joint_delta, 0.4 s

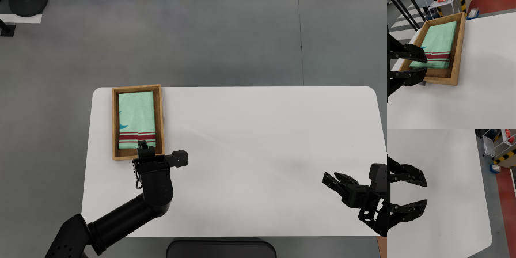R joints -34 -84 58 -118 -112 26 -32, 441 -325 123, 53 15 -84, 0 -99 -17, 35. L joints -55 50 -86 -102 -21 69 -47, 535 350 61, 43 30 -85, -88 -9 -48, 12. Camera 338 150 1099, 26 1 -97, 2 -100 0

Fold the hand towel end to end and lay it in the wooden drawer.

R500500500500500500500501 L513499510501482499487488
